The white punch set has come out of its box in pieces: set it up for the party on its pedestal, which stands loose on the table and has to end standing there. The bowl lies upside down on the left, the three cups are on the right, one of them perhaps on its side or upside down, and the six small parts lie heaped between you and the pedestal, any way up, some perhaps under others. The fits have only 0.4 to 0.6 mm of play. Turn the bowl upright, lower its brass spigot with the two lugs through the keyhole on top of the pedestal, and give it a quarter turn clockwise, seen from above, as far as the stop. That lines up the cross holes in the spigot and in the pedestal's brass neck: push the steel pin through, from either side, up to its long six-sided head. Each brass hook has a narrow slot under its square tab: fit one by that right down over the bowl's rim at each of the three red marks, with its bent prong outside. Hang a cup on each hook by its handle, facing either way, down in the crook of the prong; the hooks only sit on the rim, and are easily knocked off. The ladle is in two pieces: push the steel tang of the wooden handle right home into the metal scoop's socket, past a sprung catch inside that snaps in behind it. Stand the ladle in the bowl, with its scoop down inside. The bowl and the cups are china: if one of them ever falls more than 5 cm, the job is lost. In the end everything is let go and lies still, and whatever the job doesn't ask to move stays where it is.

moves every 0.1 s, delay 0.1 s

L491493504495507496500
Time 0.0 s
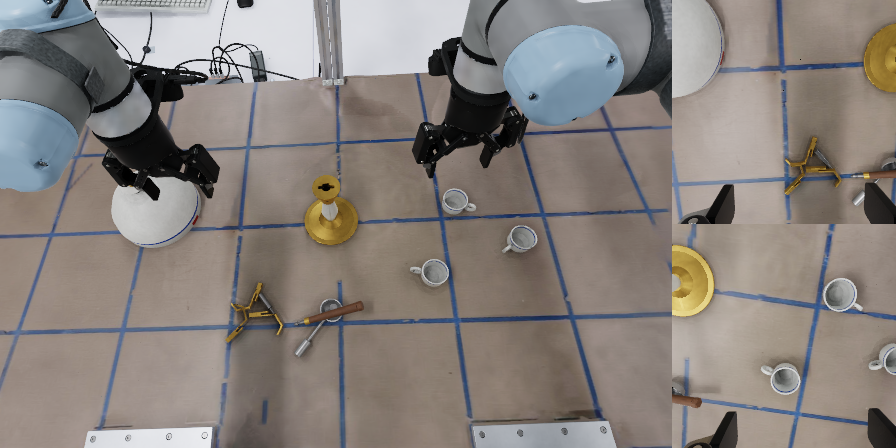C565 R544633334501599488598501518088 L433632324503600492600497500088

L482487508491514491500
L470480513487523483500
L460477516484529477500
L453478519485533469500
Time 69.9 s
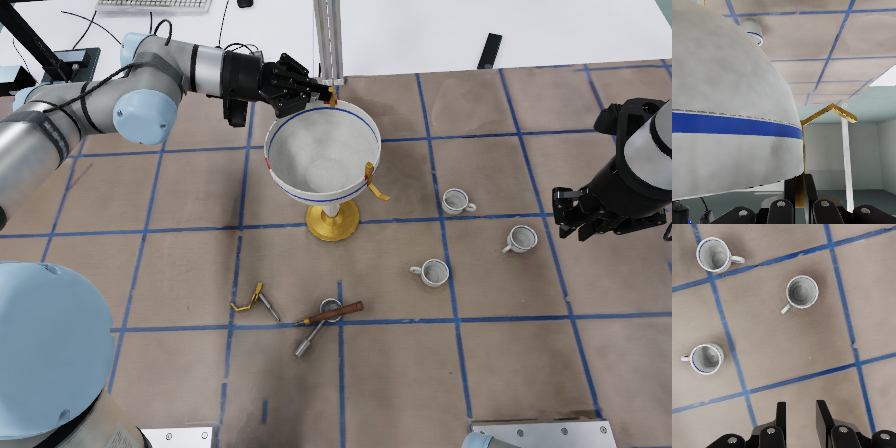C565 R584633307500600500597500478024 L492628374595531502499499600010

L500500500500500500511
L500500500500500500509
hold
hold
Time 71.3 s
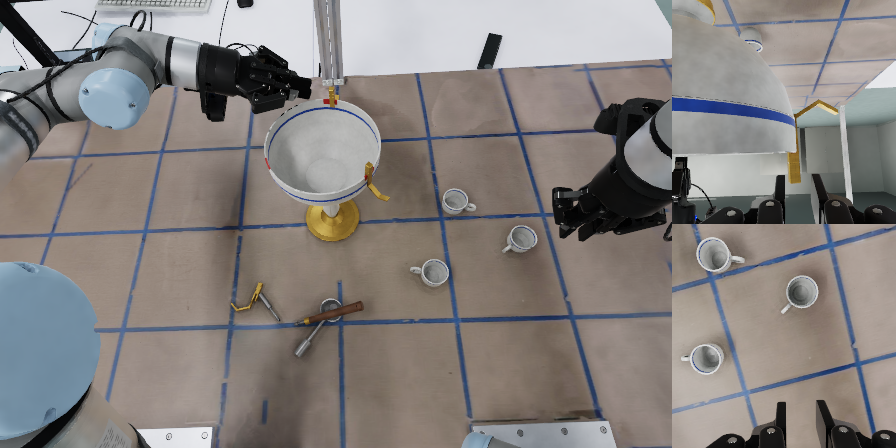C565 R584633307500600500597500478024 L481624375594534502499496600021

L421488478519508520500
L417501470520508522500
L418517461519508522500
L419530455518508522500
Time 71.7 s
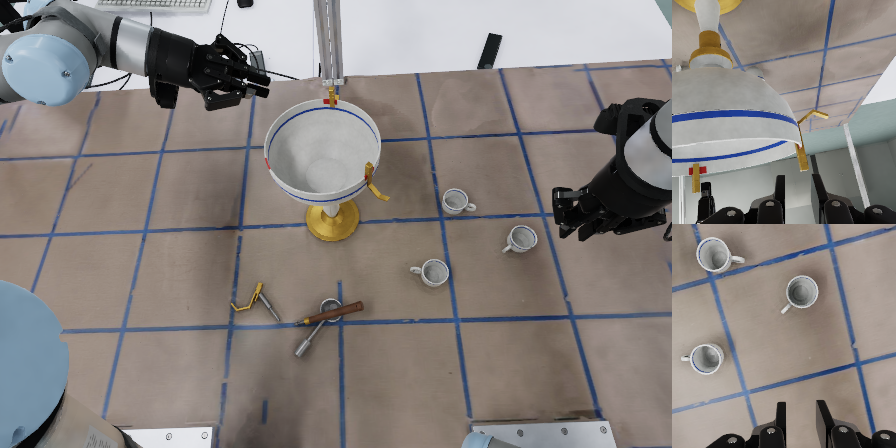C565 R584633307500600500597500478024 L463621371588548503507482598021

L423541450516507521500
L426548448514507520500
L431554446512507519500
L434558445511507518500
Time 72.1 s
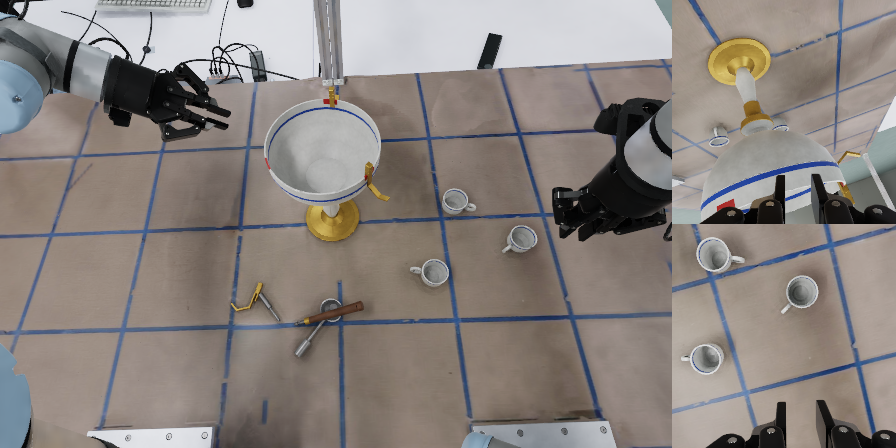C565 R584633307500600500597500478024 L444630359578562505517471594021

L438562444510507518500
L441564443509508518500
L445567442509510519500
L449569440508512519500
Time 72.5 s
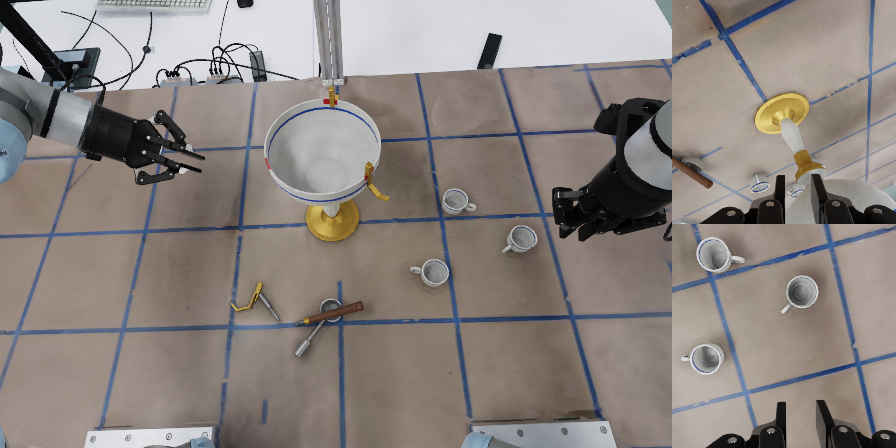C565 R584633307500600500597500478024 L429644346568573507527466590021

L456571439508517520505
L462572437507520521505
L474572438507528522505
L484571438507534523505
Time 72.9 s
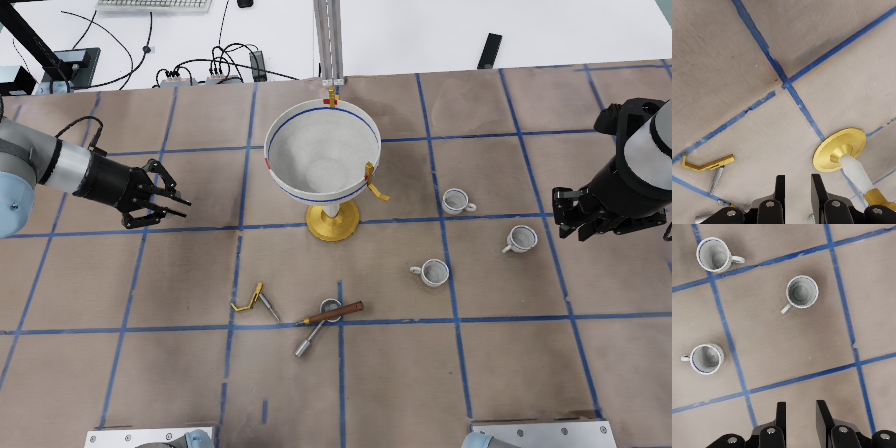C565 R584633307500600500597500478024 L419661331556583504544466583022

L499564444506541523500
L512557449506546523500
L526546458505550522500
L536538465504553521500
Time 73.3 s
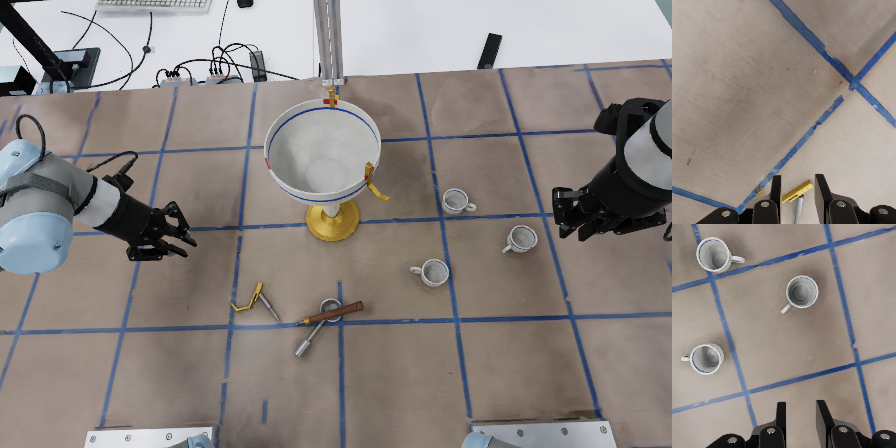C565 R584633307500600500597500478024 L417677318539592493573474563026

L547528473504555519500
L554522479503557518500
L561515486503556516500
L566510490503555515500
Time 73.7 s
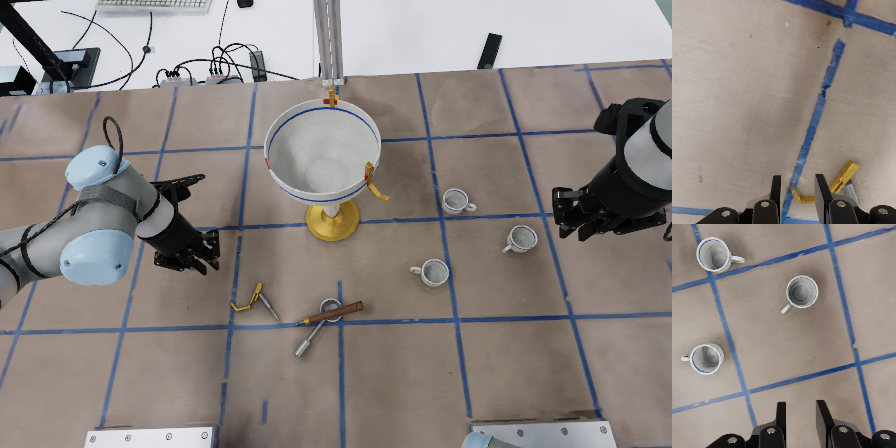C565 R584633307500600500597500478024 L428685310518597483596487524026

L563505495503548512500
L560502497503542510500
L544500499502529507500
L529500500502519505500
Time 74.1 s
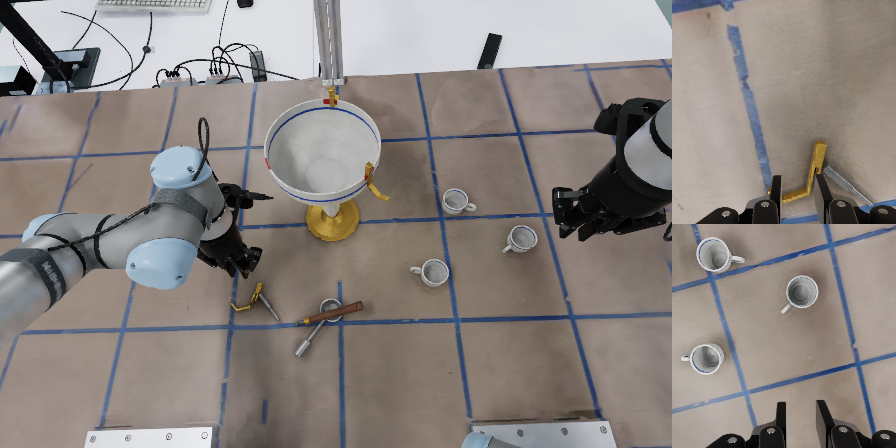C565 R584633307500600500597500478024 L443687309500598482598497483026

L516499500501510503500
L508499501501505501500
L504499501
L502499501
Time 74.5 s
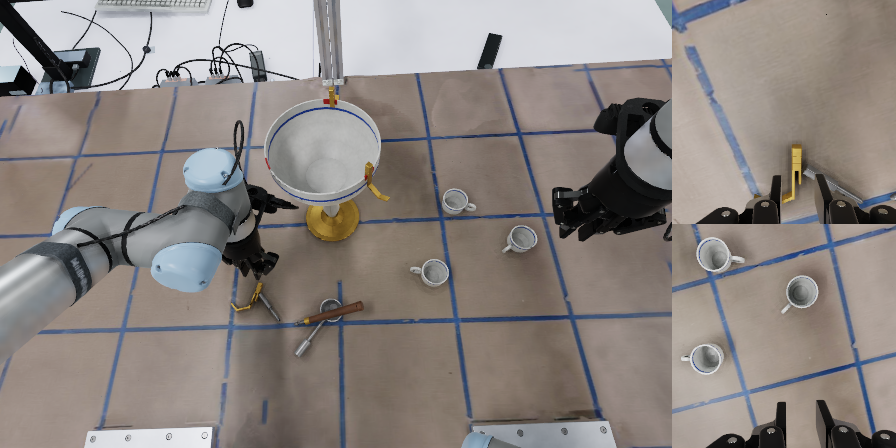C565 R584633307500600500597500478024 L448687309495598483596500471026

hold
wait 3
L499510498
L498519497
L498530495
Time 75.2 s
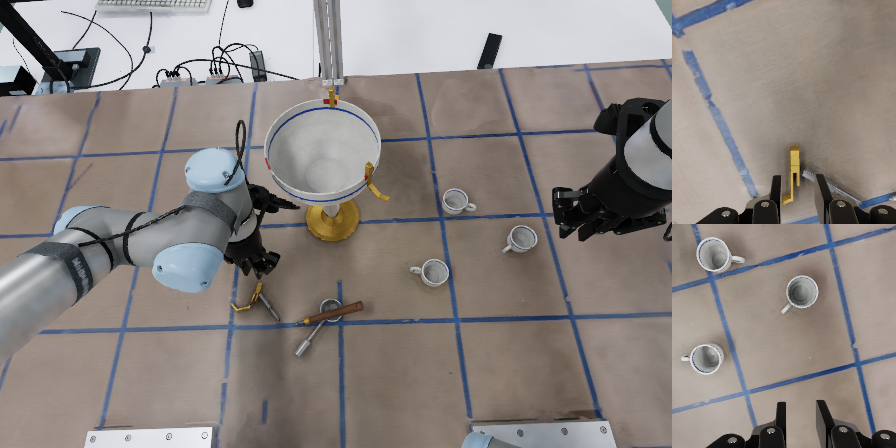C565 R584633307500600500597500478024 L449687309495599484595500470026

L498538493
L498540492
L498539492
L498533493
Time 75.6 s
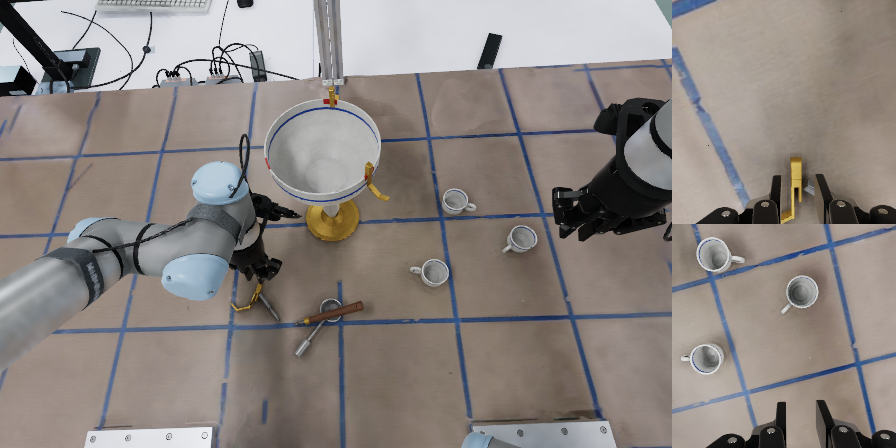C565 R584633307500600500597500478024 L448695308495599484595500470026

L498527494
L498518495
L498512497
L499507497499500501491
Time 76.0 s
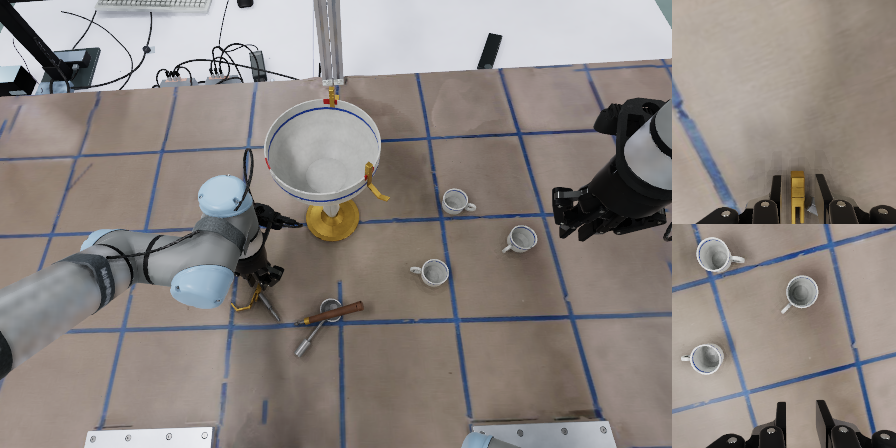C565 R584633307500600500597500478024 L448702307495599484595500470026

L499504498499500501491
L499502498499500501474
L500502498499499500474
L500501499500499500479
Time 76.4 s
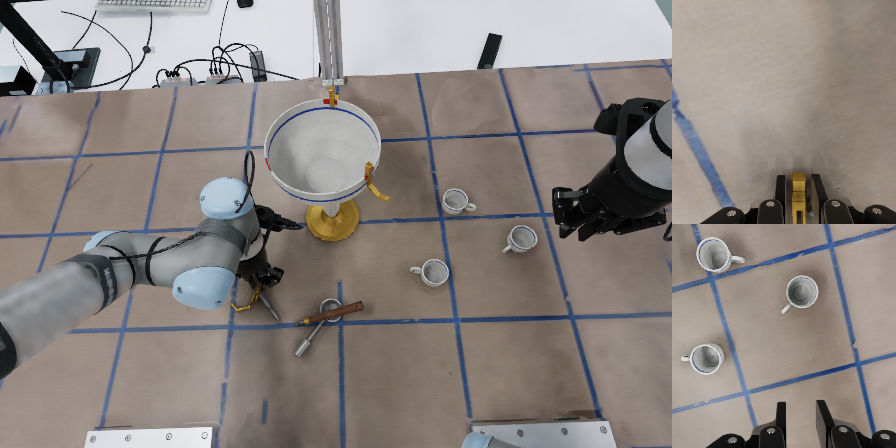C565 R584633307500600500597500478024 L448703306494598483595501470019

L500500500500499500483
L500500500500500500490
L500500500500500500490
L500494500500500500490
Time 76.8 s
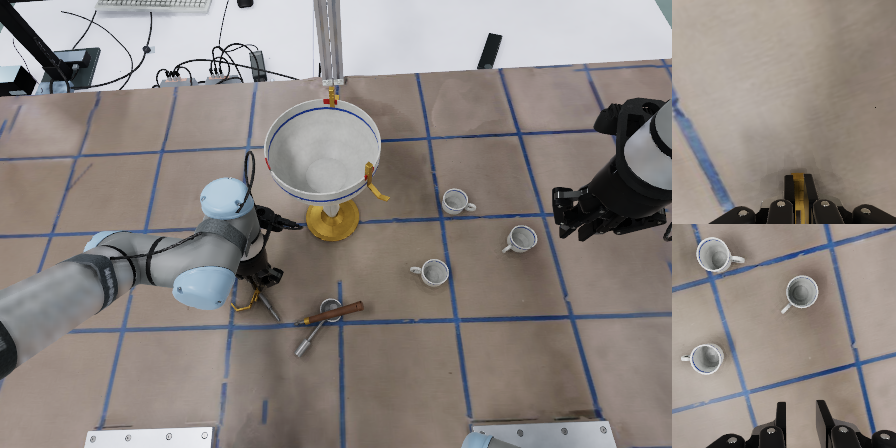C565 R584633307500600500597500478024 L448703306494598483596501471010

L500487500
L498474499501500500490
L497462499503500501490
L491447496508500503490
L486435493513499506490
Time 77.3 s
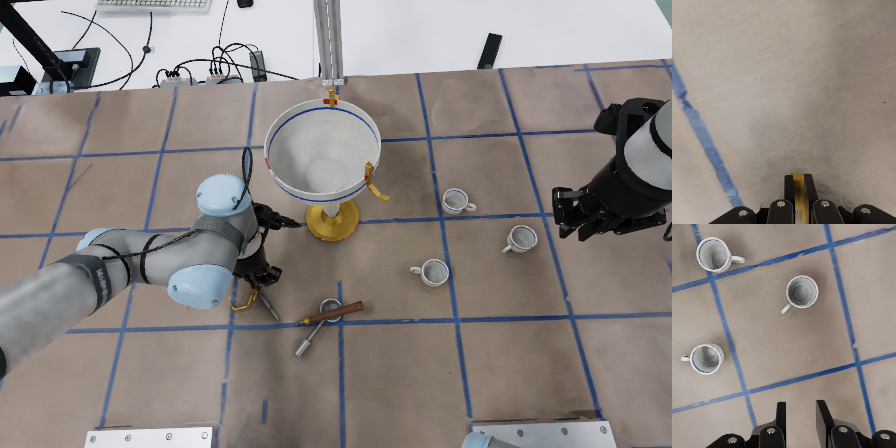C565 R584633307500600500597500478024 L447698306494598484596501471010

L481423492522499509490
L478416491529499512490
L481410498537498513490
L484406506543498514490
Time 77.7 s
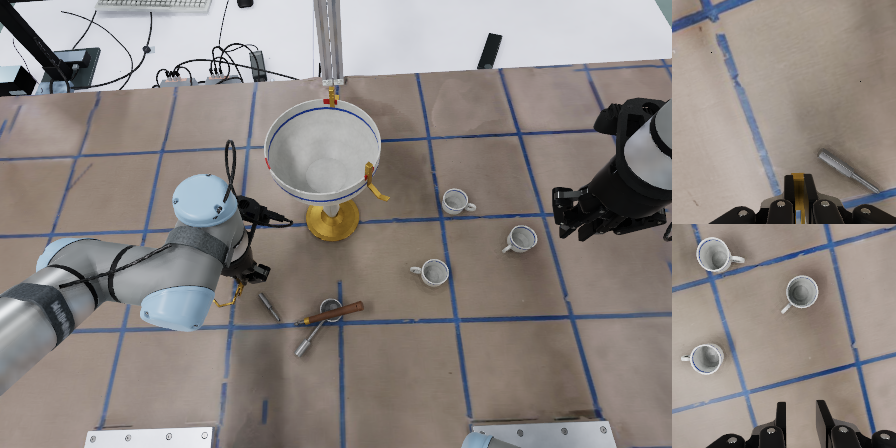C565 R584633307500600500597500478024 L443681304487599499595512472010

L495406519549497512490
L504407530553497510490
L517411543556495506490
L527415551558494503490
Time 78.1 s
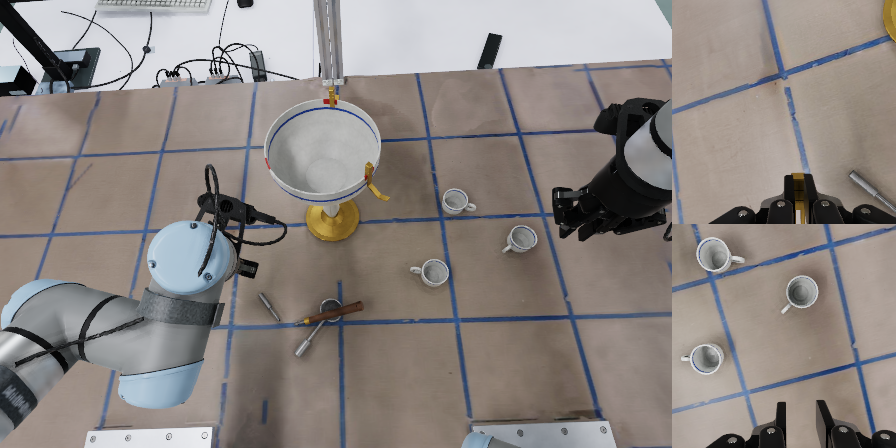C565 R584633307500600500597500478024 L441659309476590536593531483010

L536419557559491498490
L542422559559489494490
L543423556557486489490
L543423553556485485490
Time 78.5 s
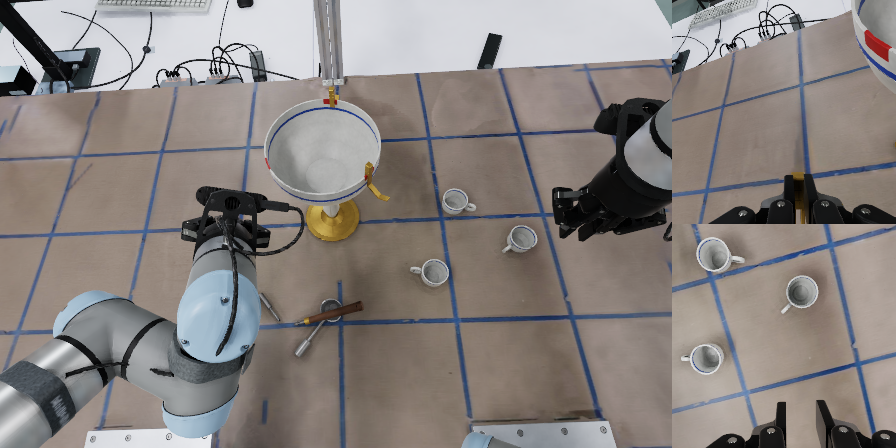C565 R584633307500600500597500478024 L449640323472563572593536505010

L538430545550484482490
L533438537546484481490
L526459527535487483490
L521477520527490486490
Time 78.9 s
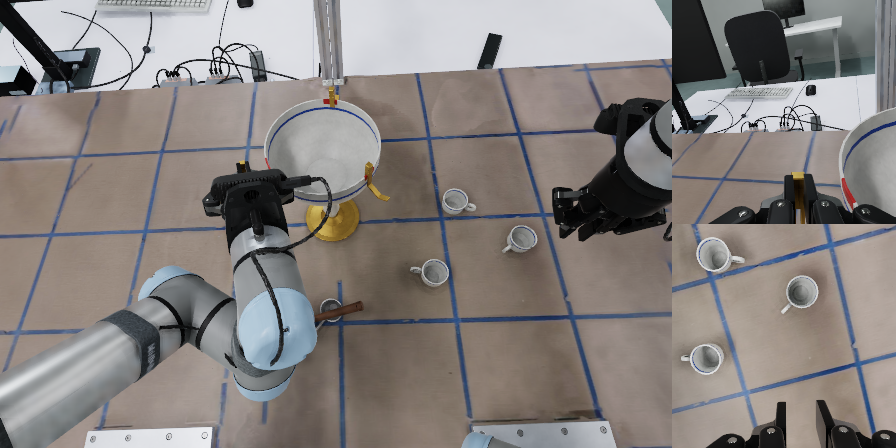C565 R584633307500600500597500478024 L458623335467532589594516529010

L516494513517493491490
L512505508510496494490
L508507504506498497490
L505505502503499498490
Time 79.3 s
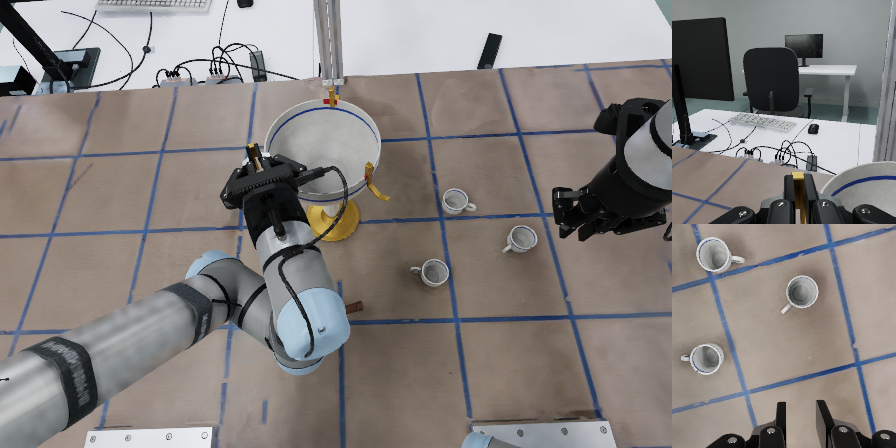C565 R584633307500600500597500478024 L463620339464519591593502537010

L503503501
hold
hold
hold
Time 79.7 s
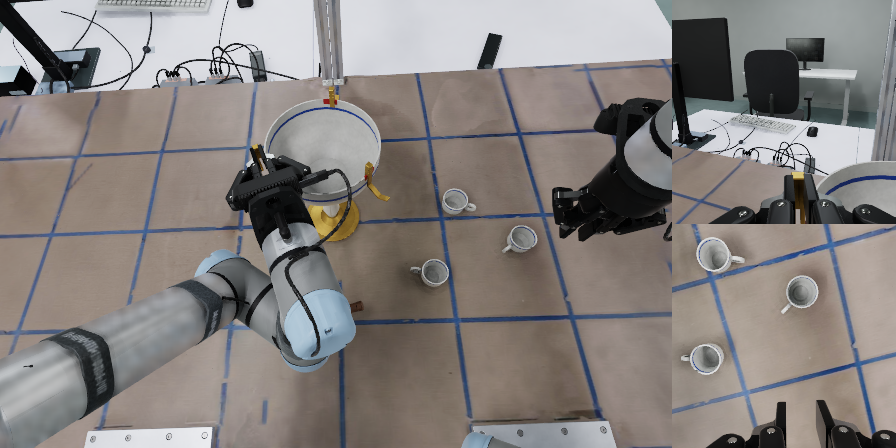C565 R584633307500600500597500478024 L464621339463518591593500537010

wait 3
L501500500
L502501500
L503501501
L504502501
L504502501
L503503501
